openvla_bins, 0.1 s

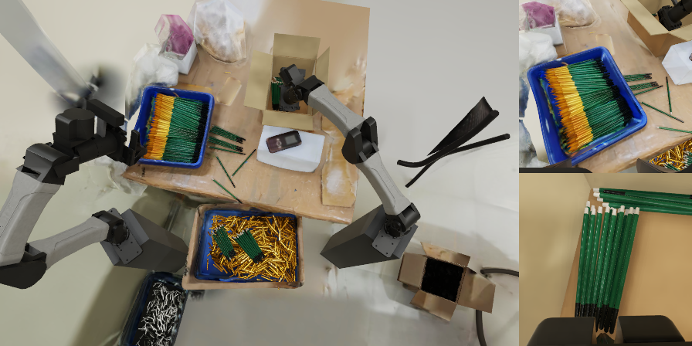R 92 -250 1153, -26 -9 96, 97 0 26, 0. L -364 -77 816, 38 -36 85, 86 49 -18, 73. Camera 1000, 1 -36 -93

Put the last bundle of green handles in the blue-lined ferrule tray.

128 128 128 128 127 128 0 128 128 128 128 128 128 254
